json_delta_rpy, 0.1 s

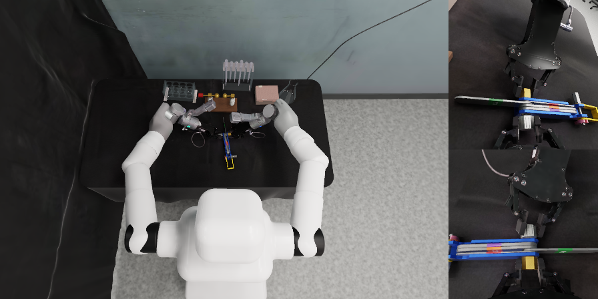R 501 -31 23, -12 71 -69, 99 16 -1, 21. L 494 32 27, -12 -80 -58, -90 -16 41, 22. Camera -6 10 1245, 33 -1 -94, 2 -100 1

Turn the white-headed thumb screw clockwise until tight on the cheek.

{"right": {"grip": 0.00}, "left": {"position": {"x": -1.7, "y": 0.1, "z": 0.5}, "rotation": {"roll": 0.9, "pitch": -3.9, "yaw": 0.1}, "grip": 0.17}}
